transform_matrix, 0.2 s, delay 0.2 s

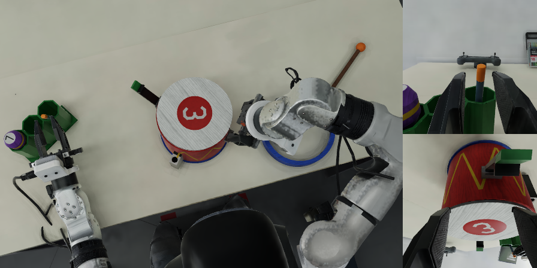R 260 -84 152, 27 31 -91, -78 63 -1, 57. L 356 279 121, 97 6 25, 6 -100 0, 25. Camera 86 30 932, 21 -5 -98, -24 -97 0
right matrix: -0.569 -0.777 0.269 0.260 -0.710 0.630 0.315 -0.084 -0.414 -0.012 -0.910 0.152; gripper: 0.057
left matrix: -0.247 0.061 0.967 0.356 -0.015 -0.998 0.059 0.279 0.969 0.000 0.248 0.121; gripper: 0.025

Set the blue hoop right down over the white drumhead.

right matrix: -0.713 -0.600 0.363 0.240 -0.532 0.800 0.278 -0.134 -0.457 0.005 -0.889 0.171; gripper: 0.030
left matrix: -0.247 0.060 0.967 0.356 -0.015 -0.998 0.058 0.278 0.969 0.000 0.247 0.121; gripper: 0.026
